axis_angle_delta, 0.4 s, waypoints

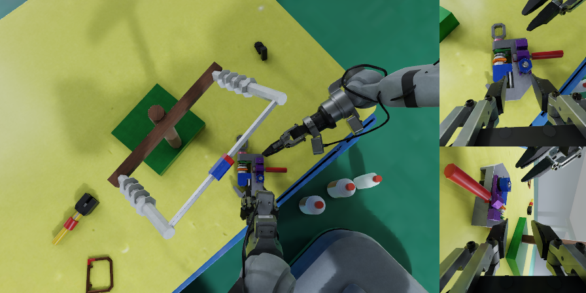R 491 -105 81, 21 93 -30, 12 28 95, 35. L 439 -18 72, 44 -42 -79, -69 -72 0, 33. Camera 463 91 957, 14 -13 -98, -67 -74 0

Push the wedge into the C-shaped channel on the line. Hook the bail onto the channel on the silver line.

right position: 2.9 -3.3 0.1; rotation: 0.00 0.42 -0.91 27.4; gripper: 4.7
left position: 2.3 15.2 0.5; rotation: 0.48 0.46 0.74 3.7; gripper: 3.8
